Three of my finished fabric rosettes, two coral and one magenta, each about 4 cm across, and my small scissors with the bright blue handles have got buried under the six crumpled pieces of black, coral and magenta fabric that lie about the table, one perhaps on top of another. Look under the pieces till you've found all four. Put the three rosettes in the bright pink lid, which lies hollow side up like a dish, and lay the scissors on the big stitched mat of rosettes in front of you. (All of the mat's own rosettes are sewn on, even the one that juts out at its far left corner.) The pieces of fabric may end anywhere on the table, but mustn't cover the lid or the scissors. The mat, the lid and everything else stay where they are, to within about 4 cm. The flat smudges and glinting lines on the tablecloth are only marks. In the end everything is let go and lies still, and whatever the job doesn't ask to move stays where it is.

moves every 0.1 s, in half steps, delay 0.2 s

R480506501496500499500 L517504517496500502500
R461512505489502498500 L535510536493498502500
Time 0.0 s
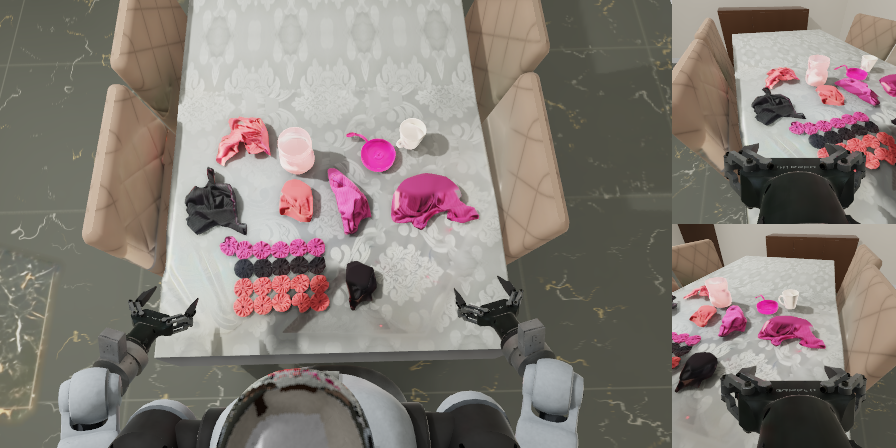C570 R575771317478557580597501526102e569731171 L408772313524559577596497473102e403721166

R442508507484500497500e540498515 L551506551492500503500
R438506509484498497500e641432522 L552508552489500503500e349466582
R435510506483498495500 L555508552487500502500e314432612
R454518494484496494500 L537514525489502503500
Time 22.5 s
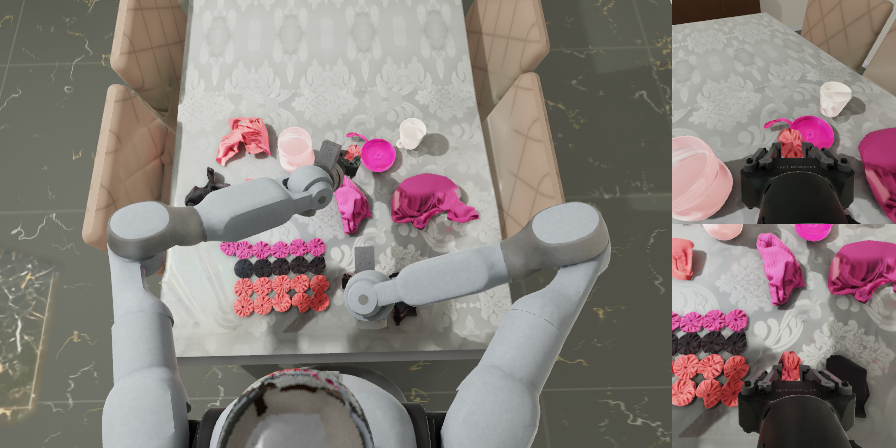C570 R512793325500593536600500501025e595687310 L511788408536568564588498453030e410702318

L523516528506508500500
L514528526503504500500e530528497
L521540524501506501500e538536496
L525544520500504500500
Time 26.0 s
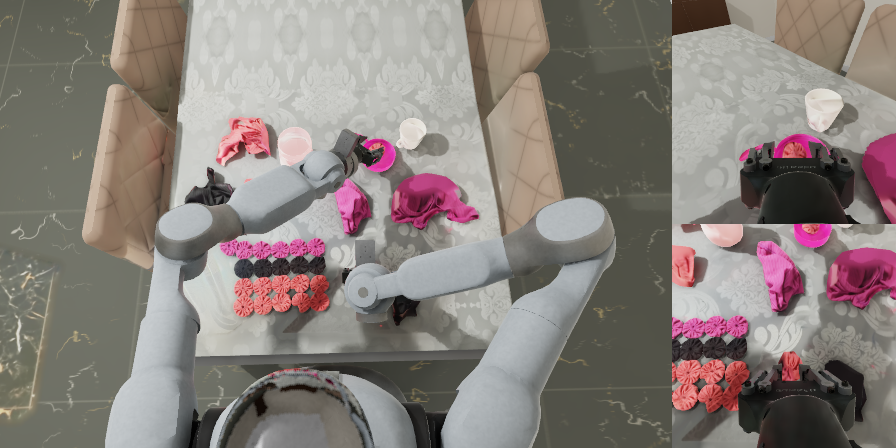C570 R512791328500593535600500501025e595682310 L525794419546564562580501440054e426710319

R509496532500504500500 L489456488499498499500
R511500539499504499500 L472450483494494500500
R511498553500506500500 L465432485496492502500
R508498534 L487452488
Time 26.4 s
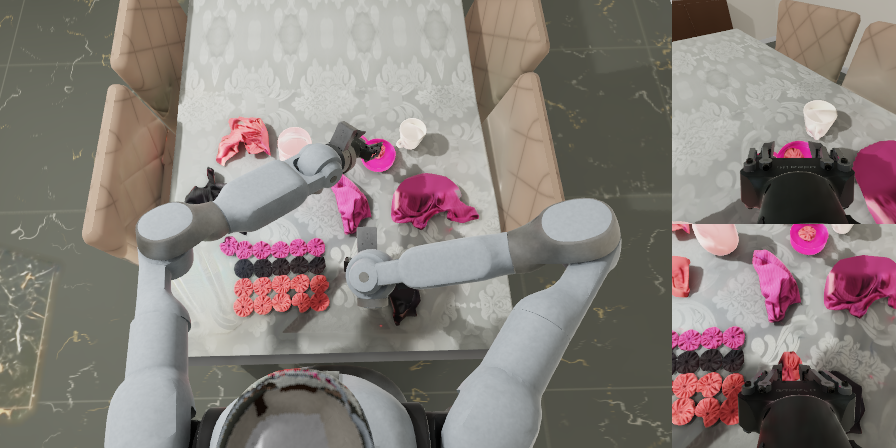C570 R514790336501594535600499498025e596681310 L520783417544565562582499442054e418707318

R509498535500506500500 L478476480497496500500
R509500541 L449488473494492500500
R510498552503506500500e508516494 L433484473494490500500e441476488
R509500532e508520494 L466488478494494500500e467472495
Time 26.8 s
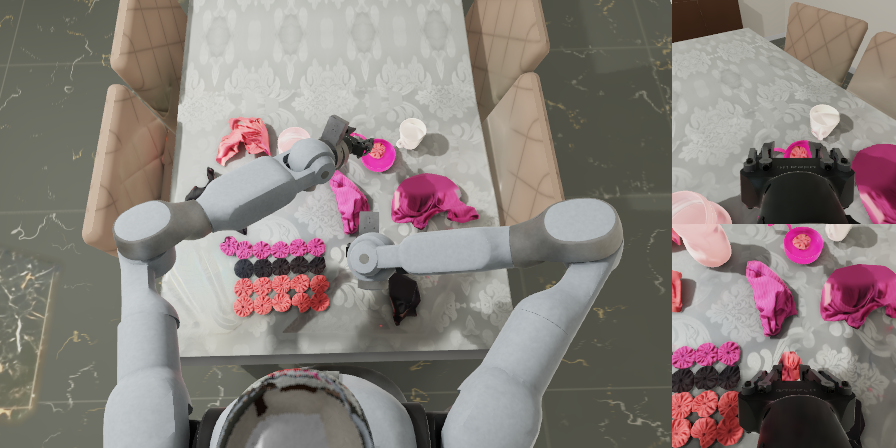C570 R515790342502594534600500496025e596680309 L514776415541567562584499446054e411704318

R510504528499504501500 L468490479496496502500
R512504538497504500500 L449496473495492503500
R513500549500508500500 L430500473495488503500
R508500534 L465496479496494499500
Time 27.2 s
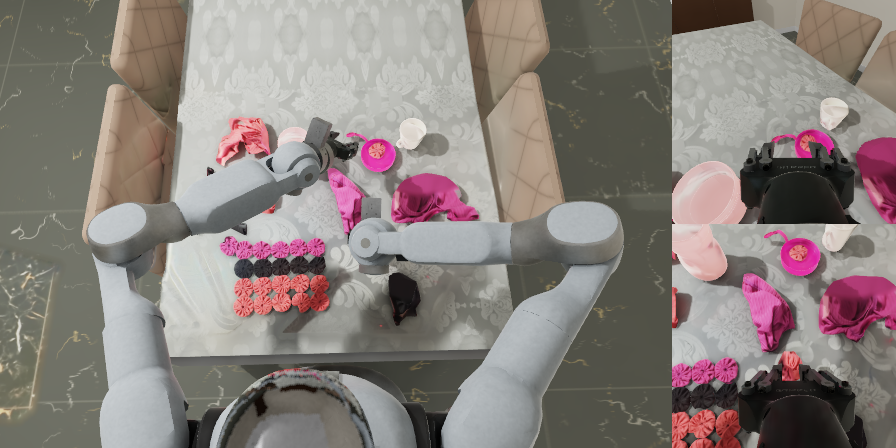C570 R516790350502594535600500494025e597682309 L503775410536570562587497451054e402701315

R506500532e501520499 L465498476494494500500e473480492
R508502539499504499500e501524499 L447498472493488502500e465474488
R512504546499508499500 L432496474495486503500
R507502531 L462498479496494502500
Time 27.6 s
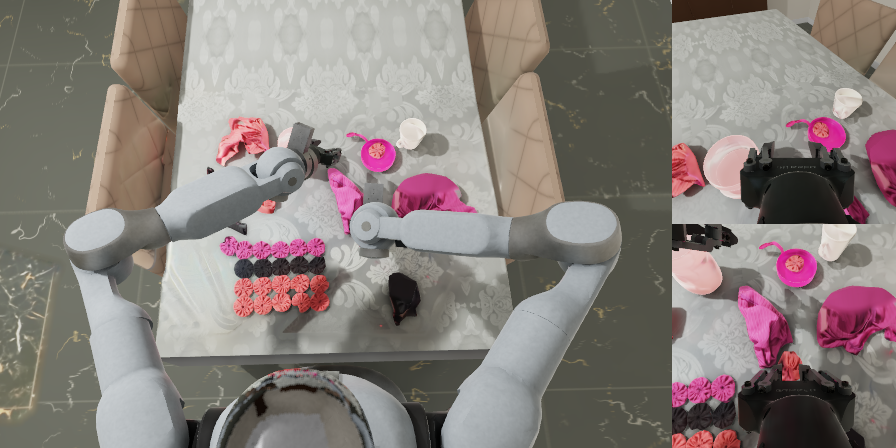C570 R518789358503594535600500491025e597683309 L492775406531573561591496458054e394699312

R507502531500504500500 L462498479494494500500
R509502538499506501500 L448498475493488502500
R512502546500506500500e496524502 L431496476492486503500e465478479
R509502532e499526499 L464494481494492500500e480476490
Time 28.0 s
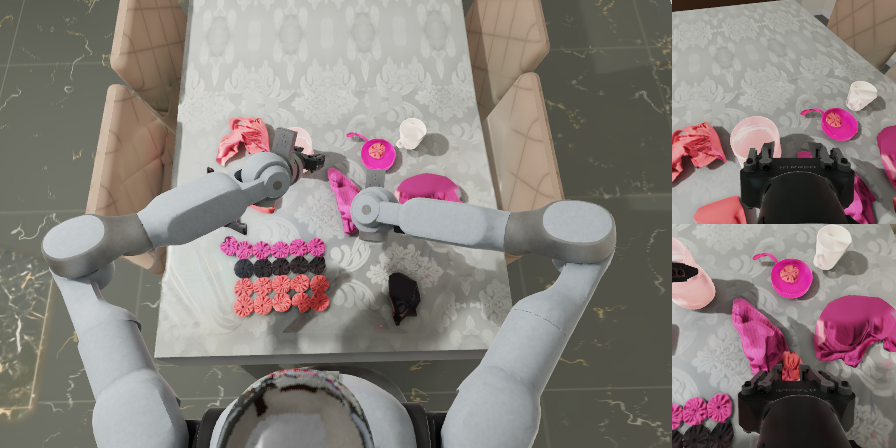C570 R519789366505594534599499488025e596685310 L481775401525576560594496466054e388696309

R507506528499504501500 L458494484496492502500
R509504538497506500500 L446500473492488503500
R511502548500508500500 L430498473492486503500
R507502531e493518502 L462496482496492502500
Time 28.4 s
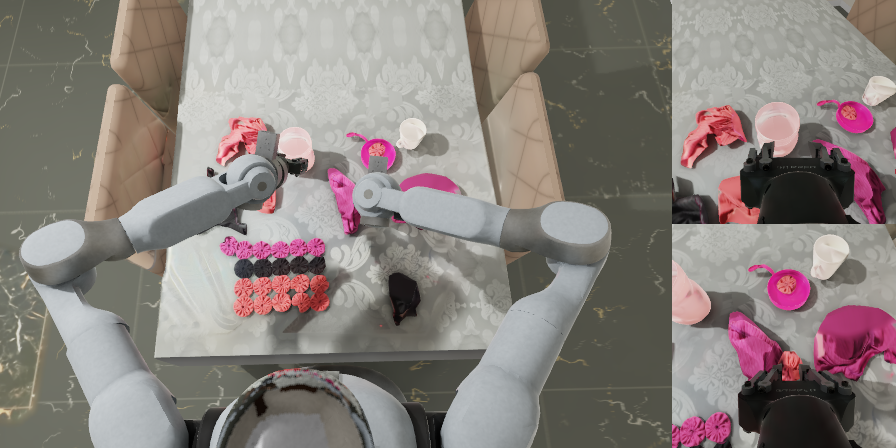C570 R521789374506594534599500484025e595688310 L468775396518580557597496476054e381693304

R509504529e494522500 L459496482496492502500
R509506535497504500500 L450496474493490502500
R511502548499506499500 L431496476492486503500
R506502532 L459496482496492502500
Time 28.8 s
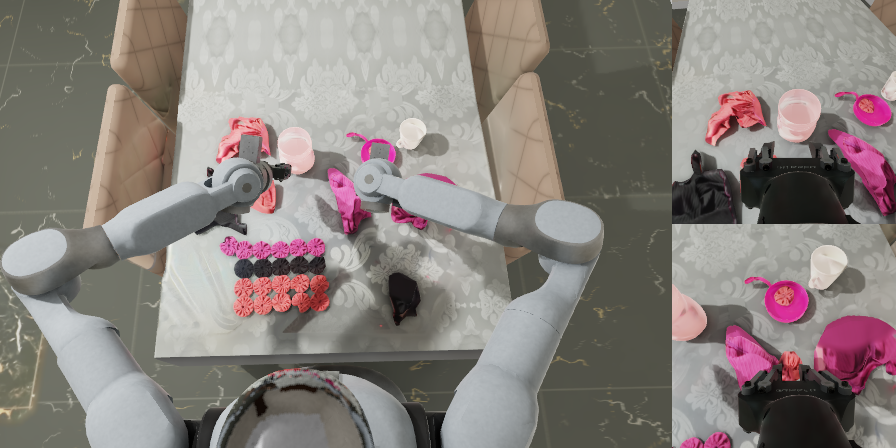C570 R522789381506594534598500483025e593690311 L459775392513582555598496482054e376692301

R507502531500504500500e492520503 L459496482496492502500
R509504538500506500500e489524503 L446498476493490502500e476478476
R511506545500506500500 L433496475493488502500e470476471
R509504529 L458496484496492502500
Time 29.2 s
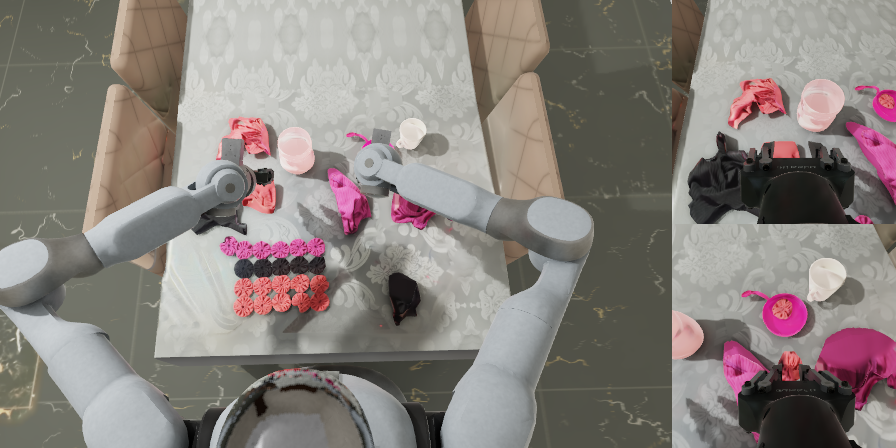C570 R524789389508594534598499480025e590692313 L448775387508585552599497490054e371690296

R510508531500504500500 L458498481496492502500
R509512538 L446498476494490500500
R511514545500504500500e476524508 L429500474493488502500
R509510529e483522504 L458500481496494502500
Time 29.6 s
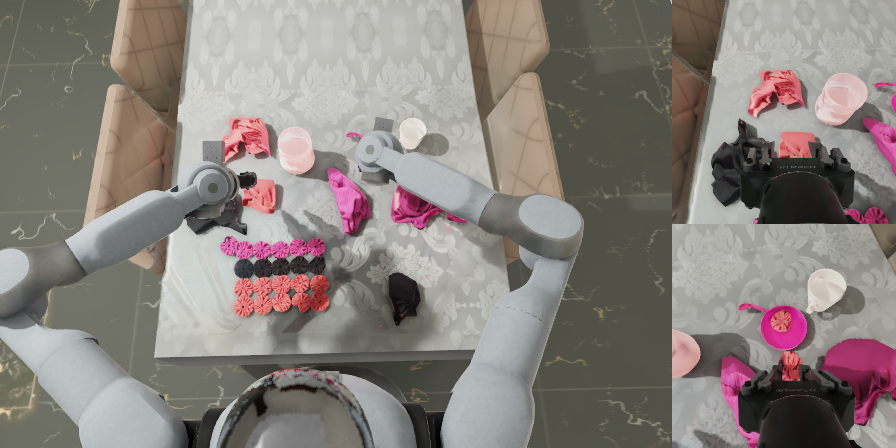C570 R525790397508594534597500478025e586694315 L435775383502587548600498499054e366687290

R507522522 L459506482496494502500
R509530529 L449516476496492502500
R512534535499504499500 L433520473495490503500
R511524521 L461514481496494502500
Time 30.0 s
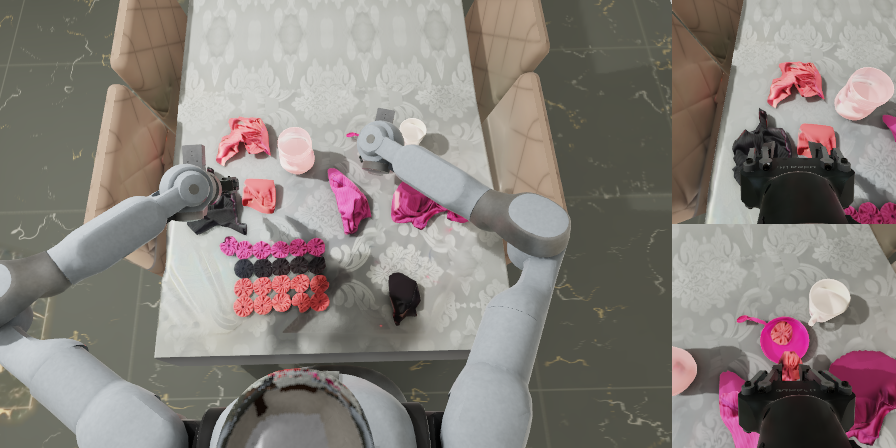C570 R526793403508594534597500477025e583697316 L426776379499589546600499504054e362686285

R506526514 L474528487
R505532512 L475546489497498500500
R508534509 L471552485496496502500e498500496
R507528507 L478536494e500498500
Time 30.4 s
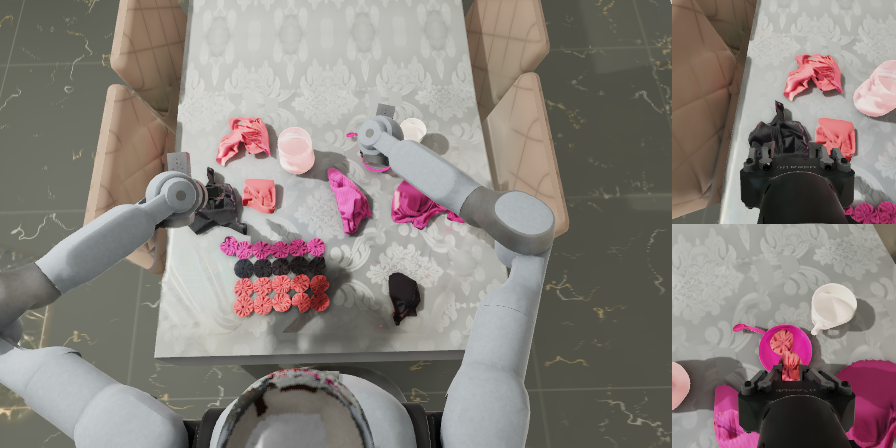C570 R527797408509594534597500475025e578699317 L417781375497590544600500508054e359686280

R506520505 L484522497
R504518501 L489520498
R504516501 L494522497
R503516500 L496520499
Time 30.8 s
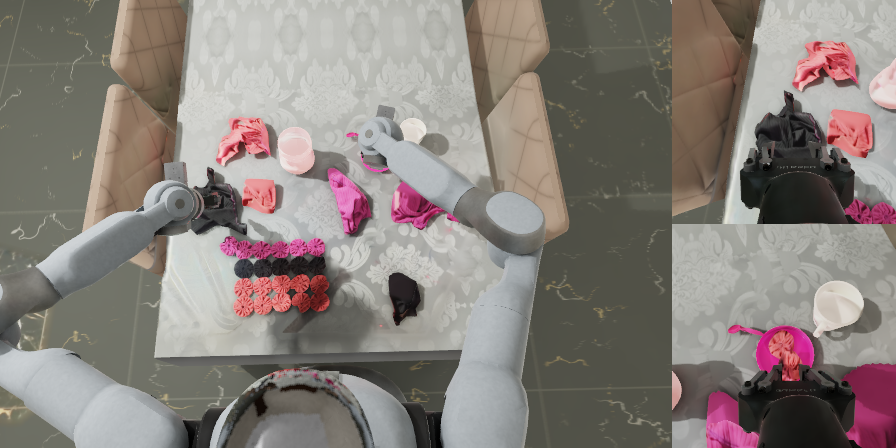C570 R528801410509594534597500475025e576701318 L413788374496590543600500509054e359687279

R503512500e493492505 L497516500
R503512500e495490506 L500512500
R506506503 L499512499
R503506503 L500512500
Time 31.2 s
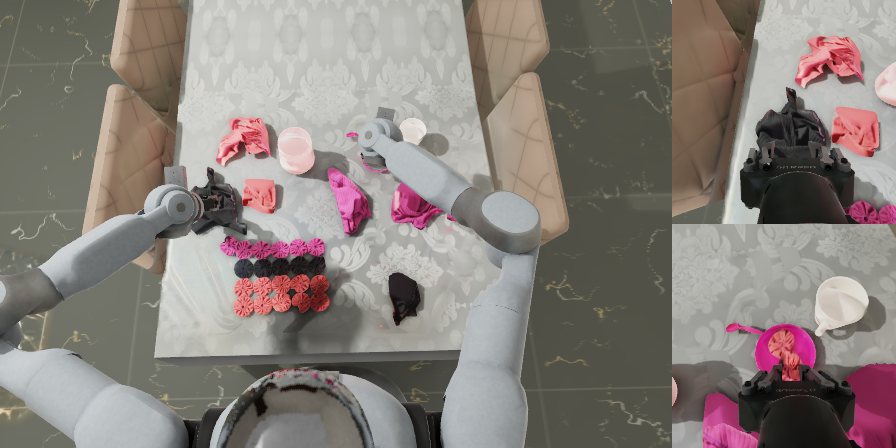C570 R528804410509594533597499475025e574701318 L412792373496590543600500510054e359688279

R501506501 L499512501e505494510
R503506500 L500510500e505492510
R503506497
R503506497
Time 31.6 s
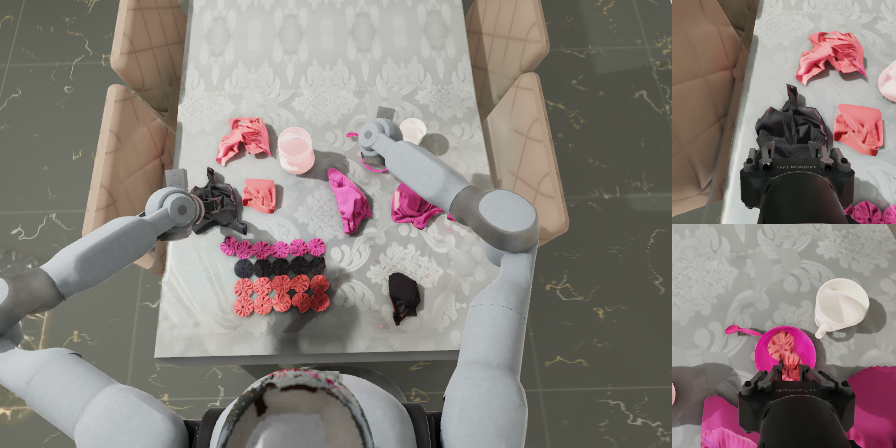C570 R528804411509594533597500475024e574701319 L412794373496590543600500509054e359687280

R501506496 L503498503
R501506496 L503498503
R501504499
hold
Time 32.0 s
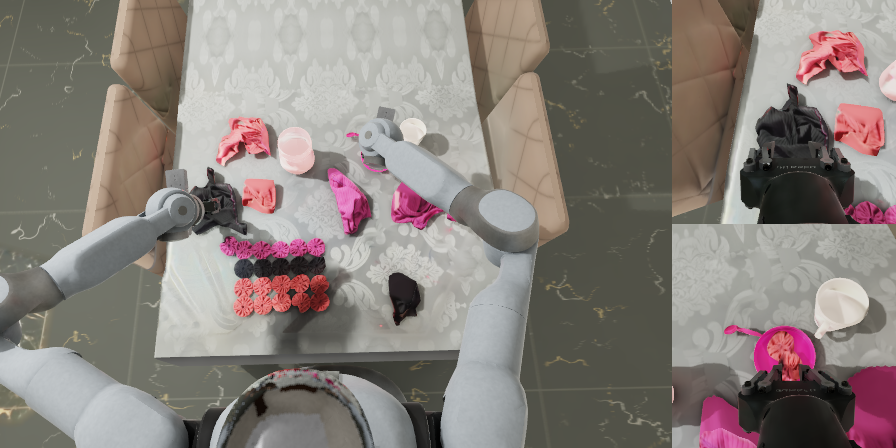C570 R528805411509594533597499475024e574701319 L412794373496590543600500509054e359687280

hold
hold
R500500500500500500523
R500500500500500500523
R500498500500500500516
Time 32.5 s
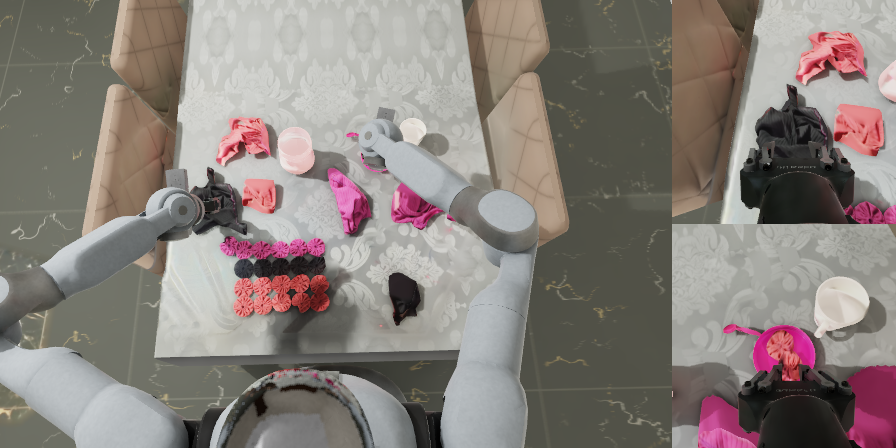C570 R528805411509594533597499475027e574701319 L412794373496590543600500509054e360687280

R500496500500500500505
R503474497
R505452494
R520430483501494501500
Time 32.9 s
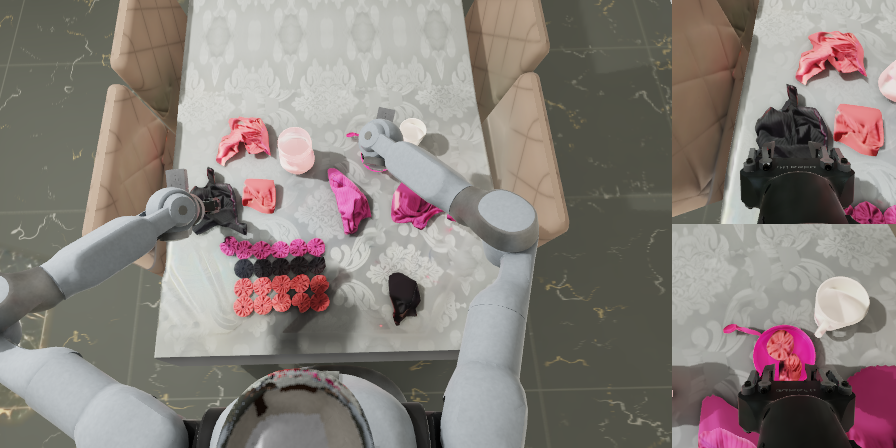C570 R528805410510594533597499475046e575700318 L412794373496590543600500509054e360687280

R534422468504490501500
R547444456506490500500
R544470451506488500500
R544486448504488501500
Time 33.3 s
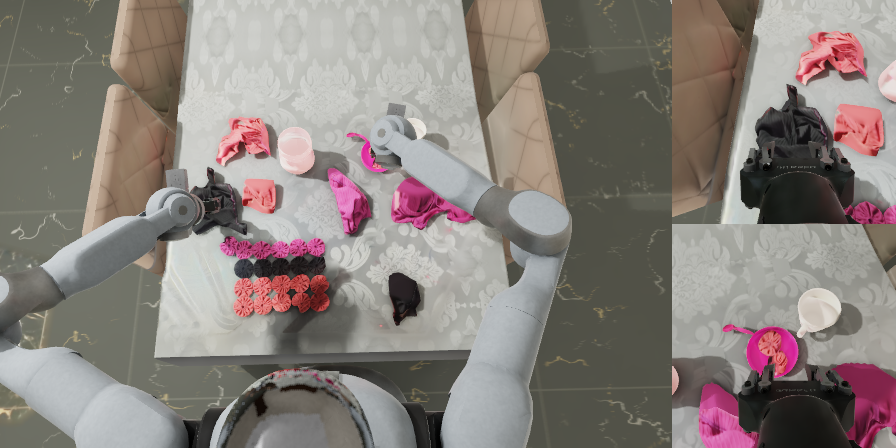C570 R534793406508593535598499479046e586694315 L412794373496590543600500509054e360687280

R547490448504488501500
R548492449506488500500
R547498448506488500500
R544500451503490500500
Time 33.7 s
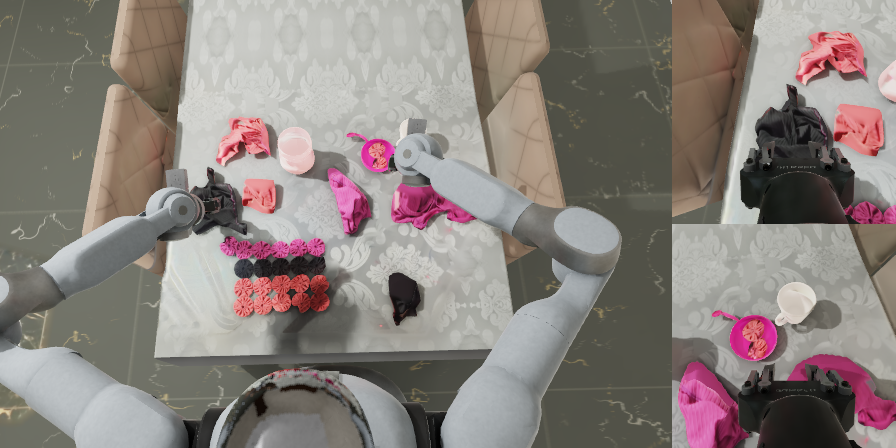C570 R544790396505592539599500487046e600691305 L412794373496590543600500509054e360687280

R539500457501494501500
R529498467503494500500
R524500473
R519500479501496501500
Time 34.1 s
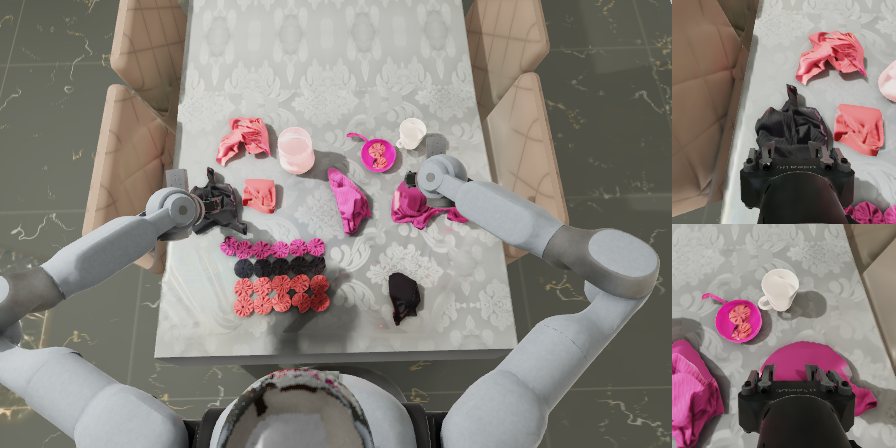C570 R553791387503591541600499494046e611689296 L412794373496590543600500509054e360687280

R515502486e512484487
R513508488e507484493
R508506491
R508504494
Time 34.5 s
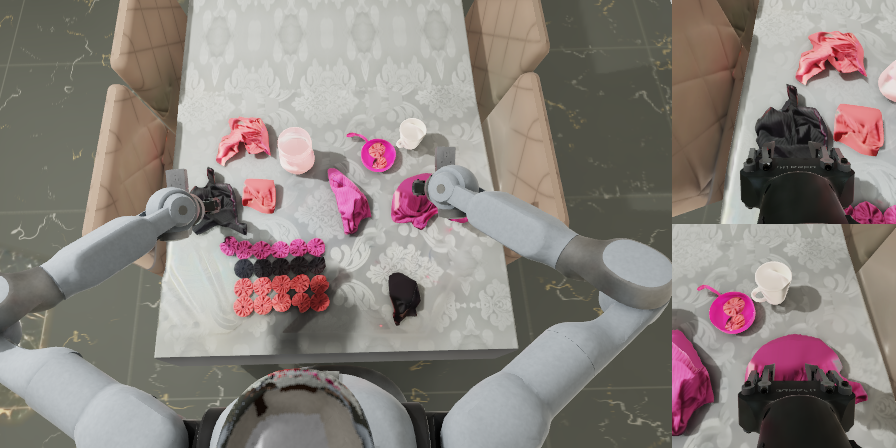C570 R557792383502591542600500496046e614688291 L412794373496590543600500509054e360687280

R508504494
R507506493
R508508491
R504504493
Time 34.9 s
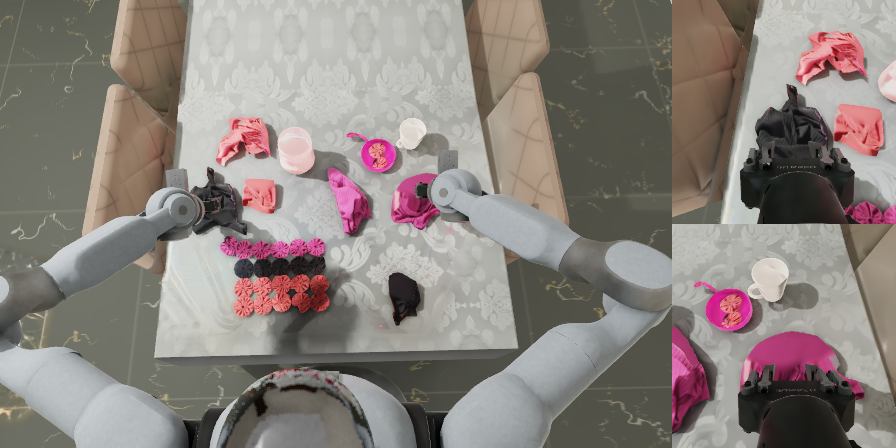C570 R558793382502591542600500496046e615687291 L412794373496590543600500509054e360687280

R503502497e499488501
Re499488504
R499496501
R499496501
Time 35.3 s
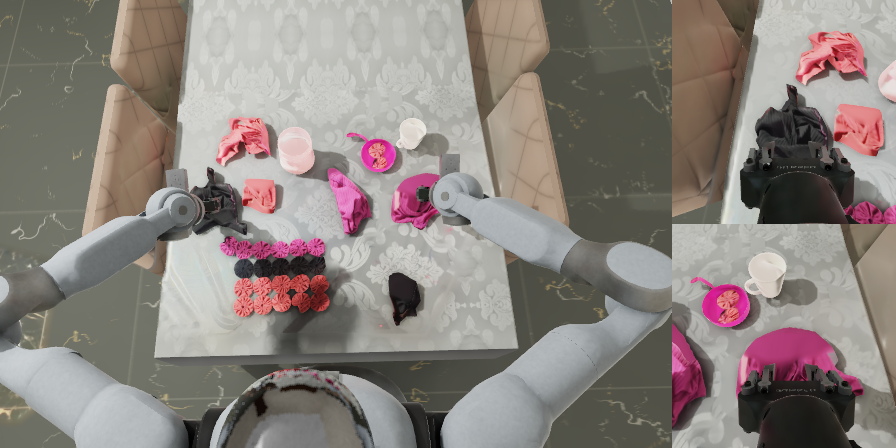C570 R559794380502591542600500496046e616687290 L412794373496590543600500509054e360687280

R499496501
hold
hold
hold
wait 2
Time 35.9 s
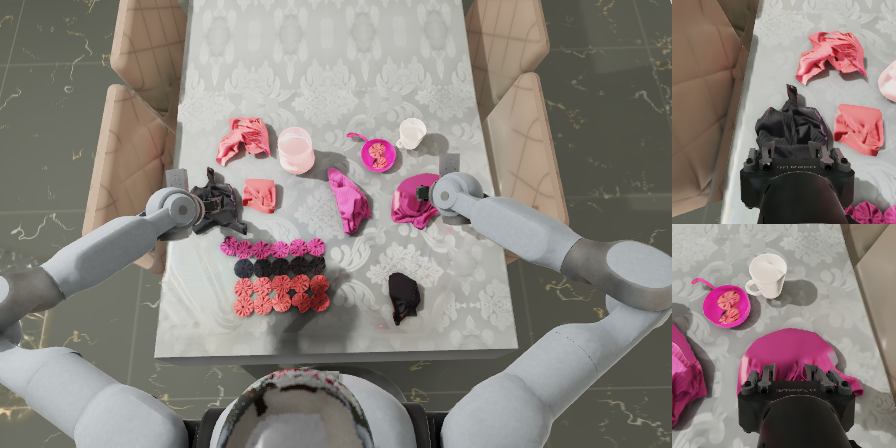C570 R559794381502591542600500496046e615686290 L412794373496590543600500509054e360687280

R500502500500500500533 L499508504500498500511
R500504500500500500533 L497516506500498500511
R501508499500500500523 L497530506497500500508
R501512499500500500507 L496536507
R503526503 L496534510
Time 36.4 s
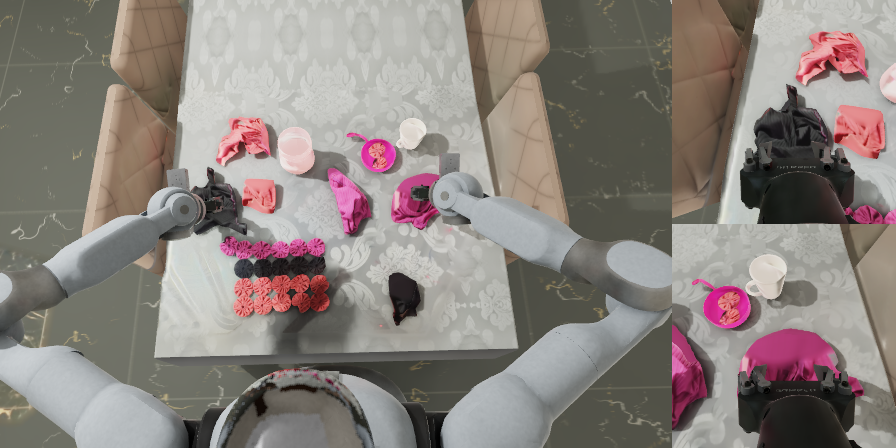C570 R559794381502591542600500496075e615686290 L412796374496590543599500510064e360688281

R502534507 L496528507
R503536505 L495522506
R501522501 L496514502
R503518500 L496510502
